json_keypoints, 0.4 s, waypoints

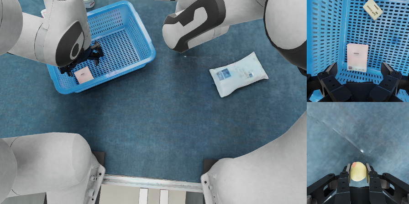R 475 -77 32, 0 0 -100, -66 75 0, 26. L 328 262 81, -9 12 -99, 58 -80 -15, 85. Camera 1 2 804, 30 2 -95, 7 -100 0
{"right": {"points": [475.2, -76.3, 151.6, 490.4, -94.0, 31.7, 460.1, -59.3, 31.6]}, "left": {"points": [339.1, 247.8, 199.3, 358.3, 220.2, 72.8, 297.3, 303.8, 88.6]}}

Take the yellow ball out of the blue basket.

{"right": {"points": [483.0, -72.1, 146.1, 490.0, -80.0, 26.2, 476.4, -64.8, 26.1]}, "left": {"points": [335.7, 248.6, 198.8, 355.0, 221.5, 72.1, 293.8, 305.3, 88.4]}}
